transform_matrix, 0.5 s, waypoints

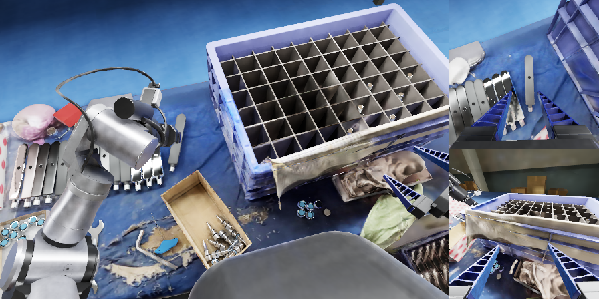R 250 -410 233, 89 38 -24, 39 -92 1, 103. L 523 92 110, 49 -20 -85, -37 -93 0, 58. Camera 143 15 744, 42 -11 -90, -25 -97 0
right matrix: 0.218 0.394 0.893 0.250 0.101 -0.919 0.381 -0.410 0.971 0.007 -0.240 0.233; gripper: 0.103
left matrix: 0.789 -0.366 0.493 0.523 -0.308 -0.931 -0.198 0.092 0.531 0.004 -0.847 0.110; gripper: 0.058

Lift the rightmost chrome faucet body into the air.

left matrix: 0.801 -0.367 0.472 0.537 -0.315 -0.930 -0.188 0.068 0.508 0.002 -0.861 0.056
